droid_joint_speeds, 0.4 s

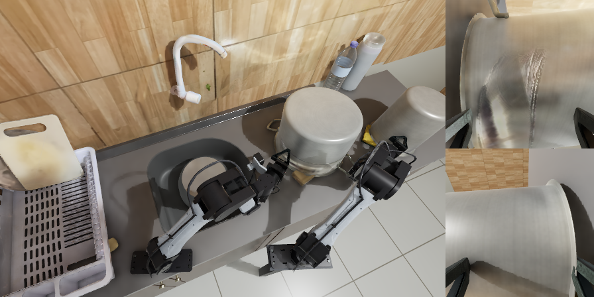R joints -46 138 67 65 10 93, 387 -680 75, 54 -83 -9, -3 9 -100, 98. L joints -59 138 61 76 -21 -92, 339 -220 82, 79 -62 -1, 2 2 100, 98. Camera -89 42 901, 51 -3 -86, -4 -100 1

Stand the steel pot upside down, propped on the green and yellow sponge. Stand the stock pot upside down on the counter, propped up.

[0.01, 0.01, 0.01, 0.02, 0.02, 0.00, 0.00, 0.00, 0.00, 0.00, 0.00, 0.00, 0.00, 0.00]
